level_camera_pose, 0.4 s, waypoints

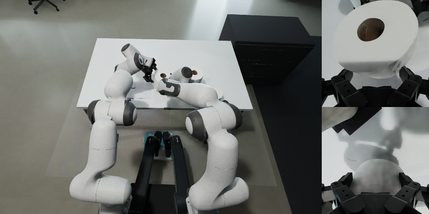R 79 1002 839, -25 85 45, -57 25 -78, 84. L -19 985 896, 54 84 7, -32 28 -91, 85. Camera 1096, 2 84 54, 100 -2 0
R520750460475585545443525422084 L495746474554584507468528409085

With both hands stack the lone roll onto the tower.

R515723458470584545446524419084 L499724467554584505471524407085
